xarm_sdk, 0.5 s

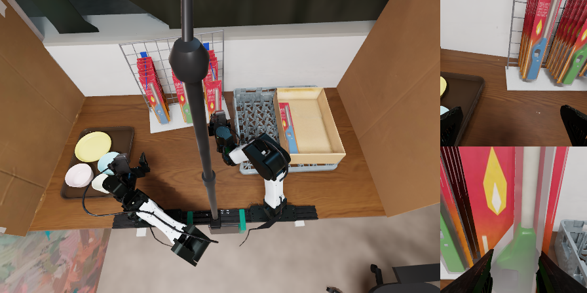R 431 -17 187, 98 17 -3, 17 -99 0, 36. L 223 337 200, 99 6 -13, 7 -99 12, 91. Camera -186 -19 976, 49 -1 -87, -4 -100 -1
right.set_servo_cartesian([430.5, -16.7, 187.4, 178.2, -88.1, 11.5])
right.set_gripper_position(336)
left.set_servo_cartesian([222.6, 337.1, 199.9, 137.8, -79.7, 46.0])
left.set_gripper_position(850)

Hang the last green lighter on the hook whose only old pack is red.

right.set_servo_cartesian([443.6, -22.2, 183.8, -10.5, -88.8, -159.3])
right.set_gripper_position(0)
left.set_servo_cartesian([222.6, 337.1, 199.9, 138.0, -79.6, 45.6])
